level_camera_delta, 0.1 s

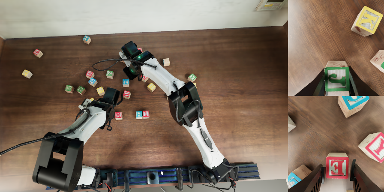R -67 872 470, -25 92 29, 76 0 64, 41. L -211 869 235, -36 91 18, 44 -1 90, 30. Camera 908, -1 93 36, 100 1 0

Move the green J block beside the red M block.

R495508503501499501499 L499512498497500501485
